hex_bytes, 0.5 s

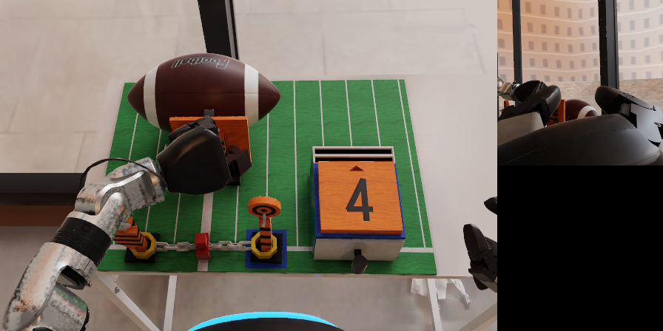R 243 543 250, -66 -40 63, 68 3 73, 35, tips -13 62 129, -14 106 126, -48 44 59. L -91 623 402, 1 67 74, 100 0 -2, 53, tips 13 55 125, 13 117 133, 47 44 55. Camera 757, -5 85 52, 100 5 0

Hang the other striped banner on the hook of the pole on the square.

80080080080080080093780080080080080080080080080081D80886980E7EE80363D800800800800800800800800800
